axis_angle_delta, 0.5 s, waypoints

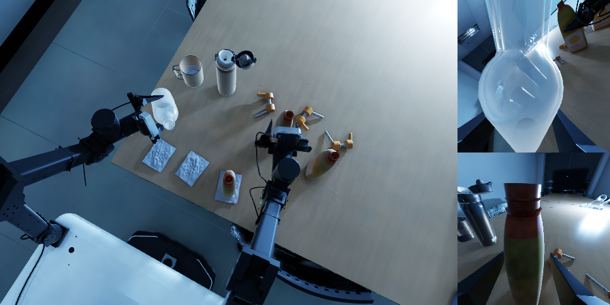R 643 -209 131, 93 35 -14, 36 -93 -2, 72. L 513 142 156, 85 -51 -13, -45 -57 -68, 72. Camera 306 -190 973, 21 11 -97, 46 -89 0

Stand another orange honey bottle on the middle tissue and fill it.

right position: 0.1 0.1 2.0; rotation: 0.09 -1.00 0.03 3.9; gripper: 3.0
left position: -0.1 -0.1 0.3; rotation: 0.20 -0.30 -0.93 0.9; gripper: 3.1
